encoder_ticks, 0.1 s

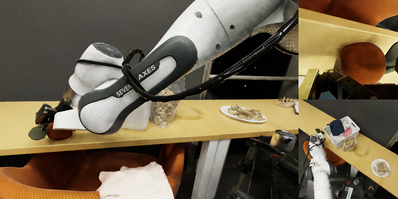R joints 12 82 10 -49 -23 169 46, 859 289 26, 60 20 -78, 13 93 34, 88. Camera 346 421 292, 62 -72 -31, -74 -67 6
2188,2976,2156,1493,1787,3966,2567,88

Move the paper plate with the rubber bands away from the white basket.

2202,2743,2084,1192,1779,4080,2669,88
